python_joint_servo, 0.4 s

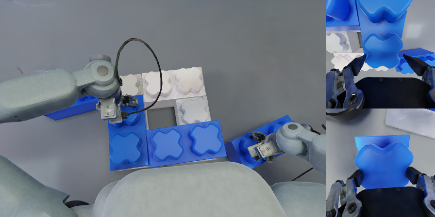R joints 13 -8 -99 122 -20 -13 -45, 147 -395 193, -2 0 -100, 95 31 -2, 93. L joints -41 -40 87 -120 7 -18 71, 334 159 365, -2 0 -100, -4 100 0, 101. Camera 109 18 1205, 25 -2 -97, -9 -100 0
right.servo_j([0.230, -0.132, -1.722, 2.132, -0.347, -0.235, -0.789])
right.gripper.move(0.093)
left.servo_j([-0.708, -0.698, 1.527, -2.101, 0.121, -0.313, 1.242])
left.gripper.move(0.101)

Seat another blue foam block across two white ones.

right.servo_j([0.373, -0.150, -1.473, 2.193, -0.359, 0.062, -1.126])
right.gripper.move(0.060)
left.servo_j([-0.803, -0.554, 1.548, -2.007, 0.027, -0.303, 1.303])
